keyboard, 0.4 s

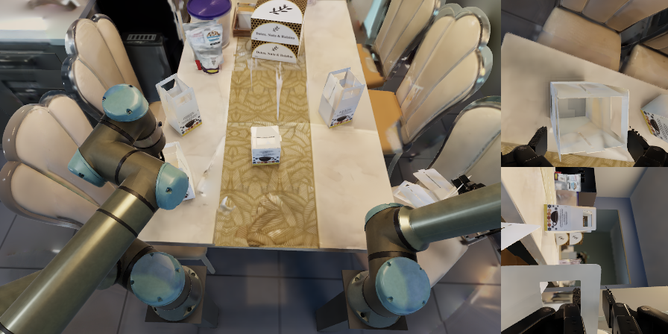R 656 829 463, -37 -10 92, 4 -99 -9, 27. L -267 701 479, -7 96 26, -23 -27 93, 87. Camera 942, -1 85 53, 100 2 0

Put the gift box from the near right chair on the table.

R> r24 s1 x1
